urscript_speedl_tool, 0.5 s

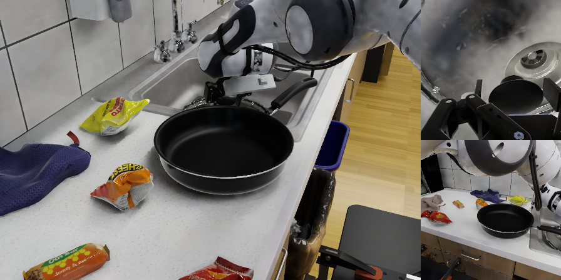R 44 577 1133, -13 94 32, -93 0 -37, 75. Camera 626, 0 52 85, 100 0 0

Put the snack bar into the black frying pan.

speedl(in_tool([-0.001, 0.001, -0.001, 0.00, 0.00, 0.00]), a=5)
rq_move(38)
